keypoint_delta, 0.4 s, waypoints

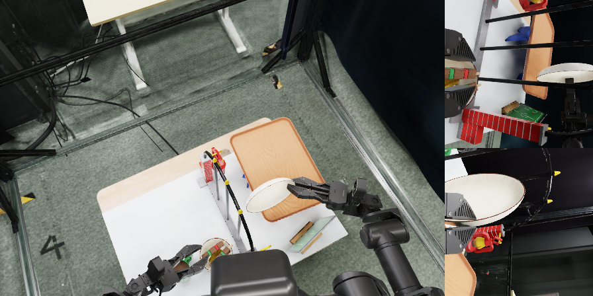R 205 1128 409, -96 4 27, 27 14 95, 10. L -95 1225 206, 74 41 54, 60 -3 -80, 35. Camera 1359, -2 90 44, 100 2 0

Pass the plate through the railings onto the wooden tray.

R504519522514520550515531523 L505482497463570472457567478
